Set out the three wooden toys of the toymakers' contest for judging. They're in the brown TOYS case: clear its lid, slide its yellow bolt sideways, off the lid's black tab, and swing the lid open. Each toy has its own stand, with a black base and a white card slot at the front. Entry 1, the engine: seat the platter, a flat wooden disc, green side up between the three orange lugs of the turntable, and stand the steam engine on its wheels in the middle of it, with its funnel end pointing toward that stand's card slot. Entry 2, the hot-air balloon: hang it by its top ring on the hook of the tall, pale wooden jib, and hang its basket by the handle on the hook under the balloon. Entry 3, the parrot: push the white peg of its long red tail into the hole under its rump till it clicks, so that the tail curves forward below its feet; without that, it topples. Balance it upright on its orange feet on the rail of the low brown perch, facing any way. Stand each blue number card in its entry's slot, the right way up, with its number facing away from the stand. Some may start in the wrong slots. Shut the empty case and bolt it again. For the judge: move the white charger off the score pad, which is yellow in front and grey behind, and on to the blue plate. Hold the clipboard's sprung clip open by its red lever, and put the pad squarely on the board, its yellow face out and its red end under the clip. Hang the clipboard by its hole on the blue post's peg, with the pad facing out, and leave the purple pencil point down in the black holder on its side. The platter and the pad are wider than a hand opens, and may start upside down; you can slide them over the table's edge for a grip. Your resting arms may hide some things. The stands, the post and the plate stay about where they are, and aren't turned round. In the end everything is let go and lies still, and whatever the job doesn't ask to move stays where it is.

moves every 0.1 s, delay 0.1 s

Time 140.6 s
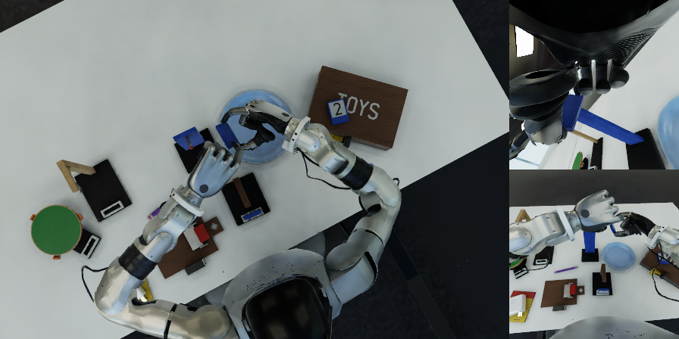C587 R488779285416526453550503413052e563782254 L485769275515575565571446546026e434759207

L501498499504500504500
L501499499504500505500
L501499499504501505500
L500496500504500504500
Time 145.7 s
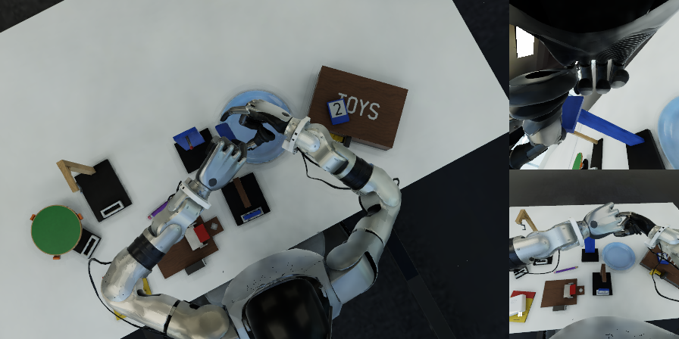C587 R488779285415525453549503413055e563782254 L487776279510573568575449543007e436763211

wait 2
R500501499499500500512
R500500499499499500512
R500500499500499500507
hold
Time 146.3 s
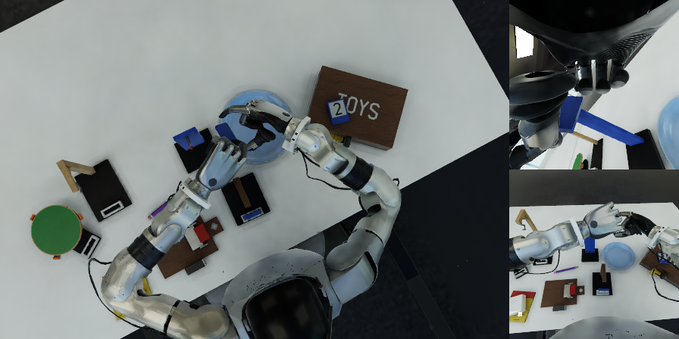C587 R488779285415525453549503413065e563782254 L487776279510573568575449543007e436763211

hold
hold
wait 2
R503499502
R506497504
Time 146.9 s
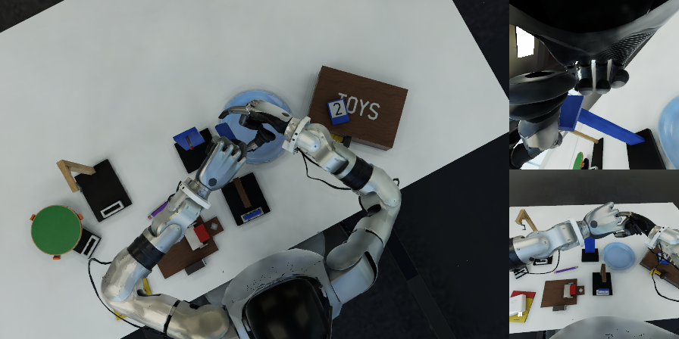C587 R488779285416525453550503413065e563782254 L487776279510573568575449543007e436763211

R514493507 L501492500499499498496
R520490508 L503484499498498497496
R517488499501497502500 L505471498496495494496
R510487490502493505500 L506463497494494492496
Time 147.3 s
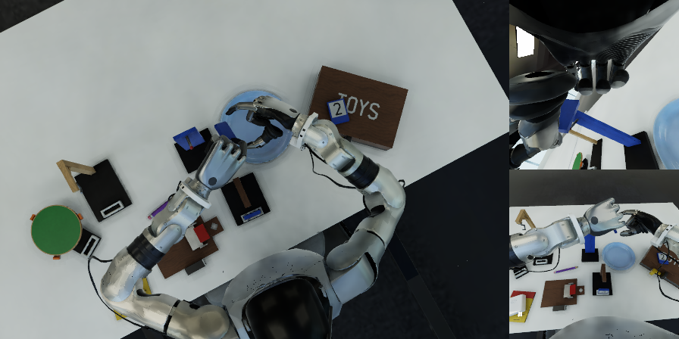C587 R493777287416526452550504414065e565781253 L487772280510573567573449545007e436761212

R505489487502493505500 L505466498494494492496
R497489477503490507500 L502469498493493491496
R491490468504488508500 L500469499492492490496
R489491466504488508500 L500471499493492490496
